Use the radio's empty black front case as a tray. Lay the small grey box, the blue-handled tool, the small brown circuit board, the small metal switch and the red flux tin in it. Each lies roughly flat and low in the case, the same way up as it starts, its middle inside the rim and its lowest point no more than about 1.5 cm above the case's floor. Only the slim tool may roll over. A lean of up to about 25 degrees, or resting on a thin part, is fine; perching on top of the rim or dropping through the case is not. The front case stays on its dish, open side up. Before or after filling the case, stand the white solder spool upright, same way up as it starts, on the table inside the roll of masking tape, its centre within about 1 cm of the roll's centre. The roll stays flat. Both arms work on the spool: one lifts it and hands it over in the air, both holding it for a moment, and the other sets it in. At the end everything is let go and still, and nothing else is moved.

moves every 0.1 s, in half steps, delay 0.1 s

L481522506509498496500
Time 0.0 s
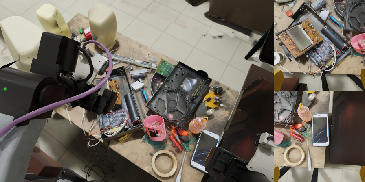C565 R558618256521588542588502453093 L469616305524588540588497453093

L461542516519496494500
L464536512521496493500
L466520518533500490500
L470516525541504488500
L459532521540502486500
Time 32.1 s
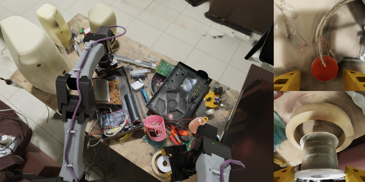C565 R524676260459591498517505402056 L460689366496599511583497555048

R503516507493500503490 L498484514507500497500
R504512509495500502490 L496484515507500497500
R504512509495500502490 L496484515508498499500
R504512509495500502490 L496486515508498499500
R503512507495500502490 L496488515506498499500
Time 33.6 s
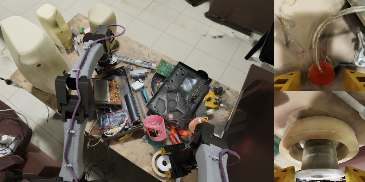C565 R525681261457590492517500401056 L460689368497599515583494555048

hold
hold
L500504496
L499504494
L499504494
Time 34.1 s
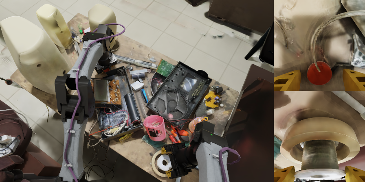C565 R525681261456589491517499401056 L460688369497599516583494555048

L500504496
L499504494
L500504496
L500504496
L500504496
L498502496
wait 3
R499502498500500500514 L500500500499500498484
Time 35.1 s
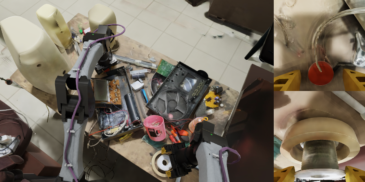C565 R525681261456589491517499401056 L460688368497599515583494555048

R499502498500500500509 L500500500499500498484
R499502498500500500506 L500500500500500500492
hold
hold
hold
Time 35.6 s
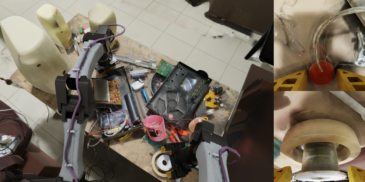C565 R525682261456589491517498401064 L459688368497599514583495555033

hold
R499498498500500500508 L501498502502500499489
R499498498500500500508 L501498502502500499489
R498498496500500500505 L501498502502500499492
L501498502502500499493
L501498502502500499493
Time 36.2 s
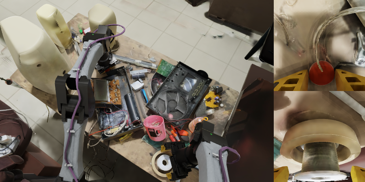C565 R525682261456589491517498401071 L459688368497599514583495555029

hold
L501498502500500500471
hold
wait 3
R501474502511500495500 L500480504504500498490
R501450502522500490500 L501464506508500499490
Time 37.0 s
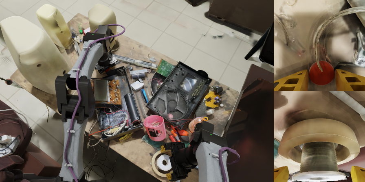C565 R525681261456589491517499401071 L460688368497599515583494555029

R505430502520500491500 L501448506511500500490
R511422500515500493500 L499432507514500498490
R523424487509500496500 L500420509517500499490
R536420483513500494500 L499410512521500497490
R543414478518498492500 L498408510522500499490
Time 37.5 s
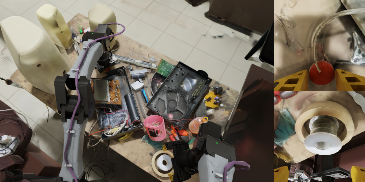C565 R527668261462592504516511402071 L460685369498598517583492555029

R547412477521496488500 L499412507519500498490
R548414476521494488500 L498418505517500499490
R548418476521494488500 L498424505517500499490
R533444481512494492500 L507408497522508499490
R517466488506492495500 L517388488523516498490
